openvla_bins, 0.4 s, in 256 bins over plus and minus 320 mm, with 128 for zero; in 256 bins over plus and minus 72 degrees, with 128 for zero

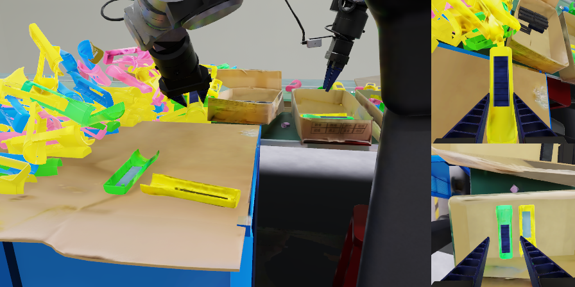R 351 -180 1065, -31 89 34, 15 -31 94, 55. L -56 -109 871, 16 38 91, 97 -24 -8, 41. Camera 261, 0 -95 -32

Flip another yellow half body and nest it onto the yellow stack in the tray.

128 128 128 128 128 128 139 163 103 121 158 120 67 63
